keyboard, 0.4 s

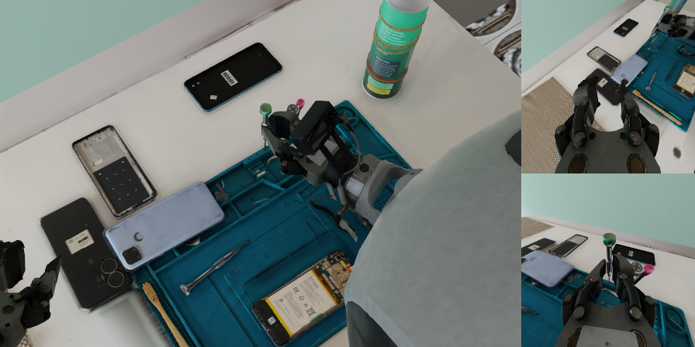R 12 764 499, -81 4 58, 58 -8 81, 11. L -267 700 263, 24 42 87, 96 -1 -26, 34. Camera 858, 0 88 48, 100 0 0

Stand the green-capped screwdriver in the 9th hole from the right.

R> d1 f2 s1 x4
